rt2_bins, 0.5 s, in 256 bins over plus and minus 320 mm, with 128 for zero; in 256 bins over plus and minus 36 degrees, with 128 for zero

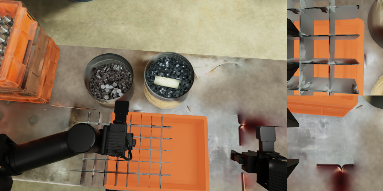R 282 -343 177, 26 0 -97, 0 -100 0, 57. L 311 99 172, -1 0 -100, -2 -100 0, 43. Camera 279 23 960, 27 1 -96, 3 -100 0

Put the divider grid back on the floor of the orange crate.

0 128 128 128 128 128 128 117 126 82 127 129 128 129 180
